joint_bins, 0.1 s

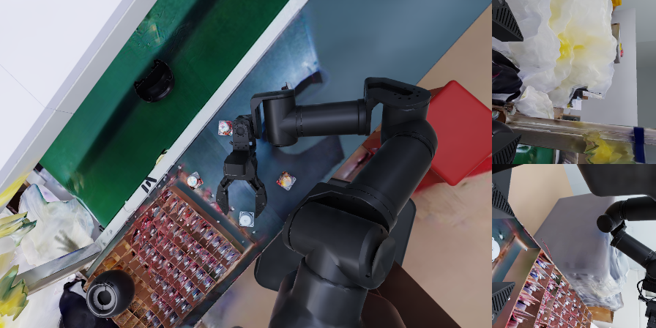R joints 37 -44 -13 -122 -22 -6 85, 198 -148 78, -17 91 -37, 98 19 0, 79. L joints 3 13 35 -144 8 63 -43, 481 349 240, 94 -23 -25, -24 -97 -2, 108. Camera 94 -336 853, 16 6 -99, -96 -24 -17

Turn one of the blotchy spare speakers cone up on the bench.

128 128 128 128 128 128 128 188 128 128 128 128 128 128 128 255
